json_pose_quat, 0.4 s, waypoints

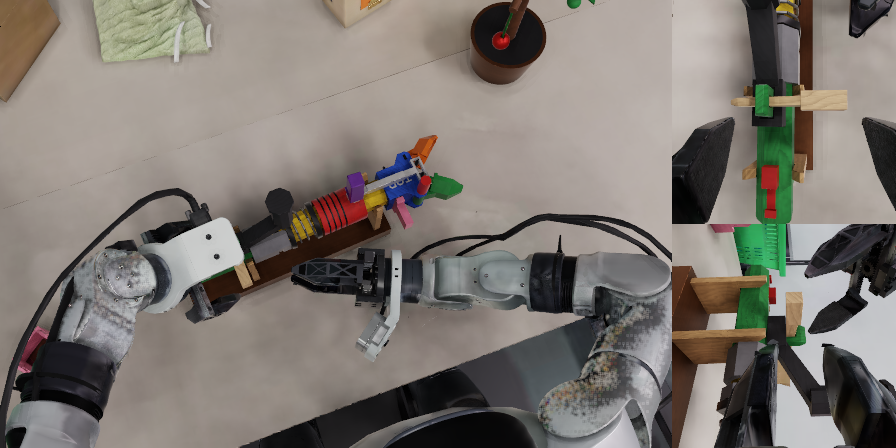R 263 36 126, 38 93 3, 0 -3 100, 24. L 292 119 153, 16 -52 -84, -99 -9 -14, 71. Camera 66 65 940, 28 -10 -96, -33 -94 0
{"right": {"position": [0.263, 0.036, 0.126], "rotation": [0.133, 0.137, 0.683, 0.705], "gripper": 0.024}, "left": {"position": [0.292, 0.119, 0.153], "rotation": [0.139, 0.694, -0.661, 0.249], "gripper": 0.071}}

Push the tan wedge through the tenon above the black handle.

{"left": {"position": [0.294, 0.111, 0.141], "rotation": [0.136, 0.692, -0.664, 0.248]}}
